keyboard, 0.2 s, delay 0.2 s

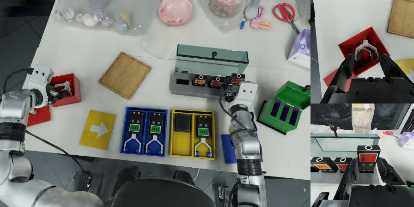R 264 604 301, 12 24 96, 99 -1 -12, 40. L -323 624 277, 17 80 57, 95 2 -31, 53. Camera 692, 0 94 35, 100 0 0

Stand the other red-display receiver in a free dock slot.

R> a1 f3 x11 L> x11
